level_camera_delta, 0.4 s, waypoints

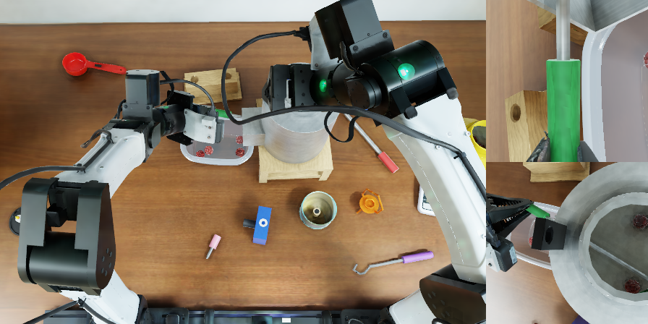R 79 574 329, -37 85 39, 93 32 19, 95. L -84 783 404, 61 63 49, -8 66 -75, 15. Camera 898, -1 94 35, 100 1 0

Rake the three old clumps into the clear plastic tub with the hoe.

L507502500501504501485
